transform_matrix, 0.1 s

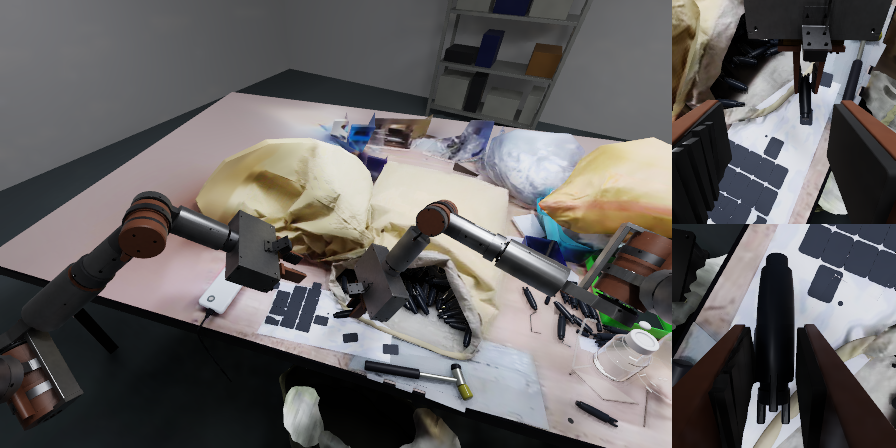R 572 -59 107, -9 46 -88, 98 19 0, 18. L 582 68 244, 15 -73 -66, -98 -20 0, 41. Base. Camera 152 -2 751, 74 -2 -67, -1 -100 1
right matrix: -0.164 0.982 -0.091 0.572 0.866 0.188 0.464 -0.059 0.473 -0.003 -0.881 0.107; gripper: 0.018
left matrix: 0.134 -0.980 0.146 0.582 -0.651 -0.199 -0.732 0.068 0.747 0.003 -0.665 0.244; gripper: 0.041
base: 0.000 0.000 0.000

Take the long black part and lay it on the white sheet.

right gripper: 0.000
left matrix: 0.128 -0.981 0.145 0.580 -0.649 -0.194 -0.736 0.064 0.750 0.000 -0.661 0.242; gripper: 0.040
base: 0.000 0.000 -0.001
